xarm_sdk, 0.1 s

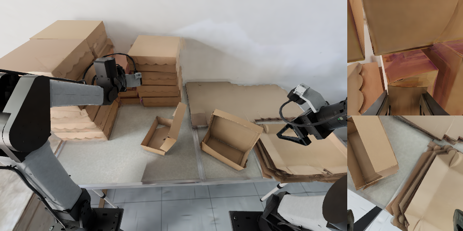R 216 -346 211, 40 28 -87, 56 -83 -1, 94. L 524 254 214, 96 15 -25, -26 0 -97, 29. Camera -82 -12 572, 69 4 -72, 3 -100 -3
right.set_servo_cartesian([216.3, -346.0, 211.0, -179.1, -29.1, 33.5])
right.set_gripper_position(817)
left.set_servo_cartesian([524.1, 254.3, 213.6, -104.7, 2.3, -81.8])
left.set_gripper_position(249)

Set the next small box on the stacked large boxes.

right.set_servo_cartesian([216.1, -346.0, 210.9, -179.2, -29.0, 33.5])
right.set_gripper_position(813)
left.set_servo_cartesian([505.7, 247.5, 258.2, -104.0, 2.1, -82.3])
left.set_gripper_position(226)
